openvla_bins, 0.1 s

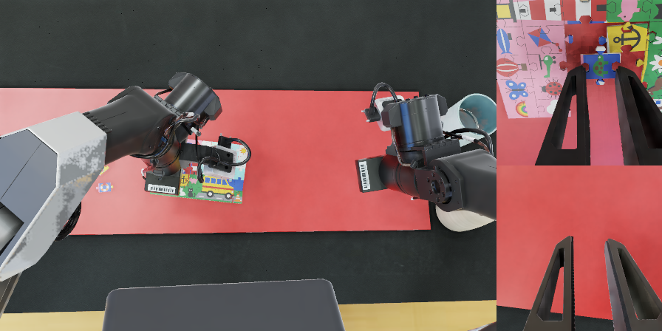R 200 2 804, -13 -6 99, 98 -18 11, 20. L -122 5 833, -2 21 98, -12 97 -21, 18. Camera 852, 8 -19 -98

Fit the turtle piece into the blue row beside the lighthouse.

128 128 128 128 128 128 53 130 127 129 128 128 128 42
